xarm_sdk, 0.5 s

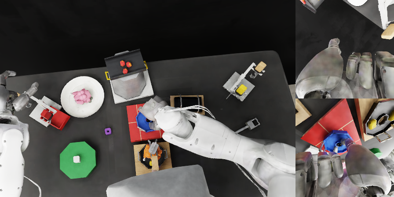R 440 -22 44, -2 4 -100, -97 -24 1, 24, tips -41 -79 197, -39 -110 196, -19 -77 100, 0 -79 94, 19 -84 81. L 580 370 233, 64 -46 -62, 57 82 -2, 74, tips -54 58 200, -53 144 200, -17 76 101, 2 78 95, 21 81 85. Camera 181 25 1073, 32 -5 -95, -16 -99 0
right.set_servo_cartesian([440.1, -22.4, 43.7, 179.6, 2.5, -76.0])
right.set_gripper_position(219)
right.move_thumb(-40.6, -78.8, 196.8)
right.move_index(-38.7, -110.3, 196.3)
right.move_middle(-19.2, -76.5, 99.6)
right.move_ring(-0.4, -78.7, 93.8)
right.move_little(19.1, -84.0, 81.3)
left.set_servo_cartesian([580.4, 369.5, 233.5, -177.9, 51.8, 146.8])
left.set_gripper_position(663)
left.move_thumb(-54.0, 57.8, 200.0)
left.move_index(-53.1, 143.9, 200.0)
left.move_middle(-16.6, 76.2, 101.4)
left.move_ring(1.8, 78.0, 94.5)
left.move_little(21.4, 81.1, 85.0)

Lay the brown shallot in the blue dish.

right.set_servo_cartesian([440.0, -23.3, 78.2, 179.6, 2.4, -76.0])
right.set_gripper_position(290)
right.move_thumb(-42.3, -75.3, 198.2)
right.move_index(-39.4, -112.3, 197.0)
left.set_servo_cartesian([580.5, 369.3, 233.6, -177.9, 51.8, 146.9])
left.set_gripper_position(686)
left.move_thumb(-53.7, 58.5, 200.1)
left.move_index(-52.9, 143.7, 200.1)
left.move_ring(1.8, 77.9, 94.6)
